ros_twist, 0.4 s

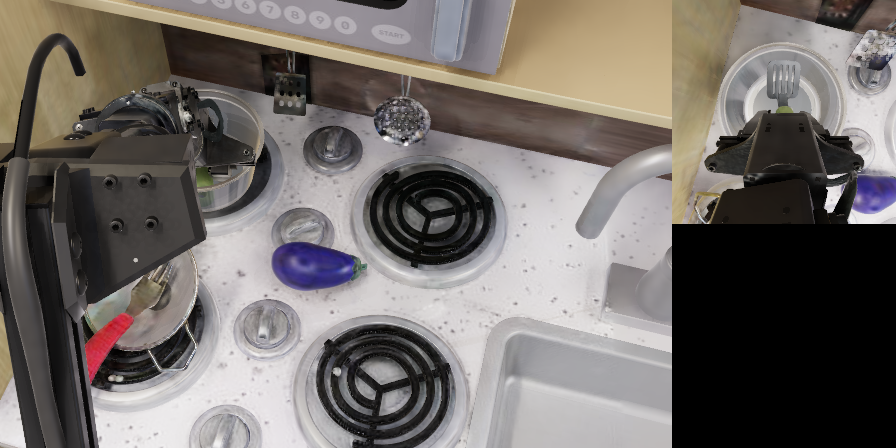R 422 129 54, 46 9 -88, 22 -98 1, 27. Camera 3 -97 648, 54 14 -83, 25 -97 0

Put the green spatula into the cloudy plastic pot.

twist: {linear: {x: -0.052, y: -0.016, z: 0.106}, angular: {x: 0.00, y: 0.00, z: 0.00}}
gripper: {position: 0.026}
